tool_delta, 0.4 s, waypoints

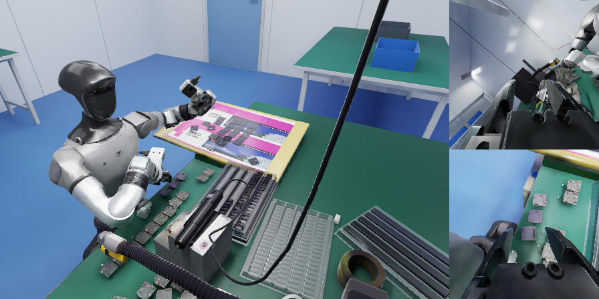R -223 646 754, 9 76 64, 99 1 -15, 54. L -88 382 787, -17 -25 -95, -65 76 -9, 48. Camera 729, 0 57 82, 100 0 0

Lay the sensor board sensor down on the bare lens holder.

done
